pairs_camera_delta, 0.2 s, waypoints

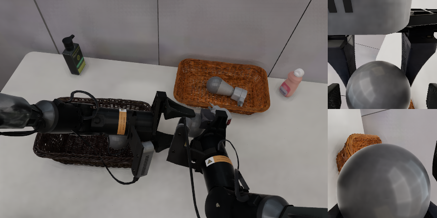R 89 32 574, -7 -59 81, 20 -80 -57, 50. L 46 42 555, 96 9 25, -22 79 57, 74. Camera 675, 0 -56 -83

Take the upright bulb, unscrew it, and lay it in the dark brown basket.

R: position x=+0 y=+0 z=+0 grip=-41 | L: position x=+10 y=-3 z=+3 rotation rx=+0.6 ry=-0.4 rz=-0.4 grip=+1
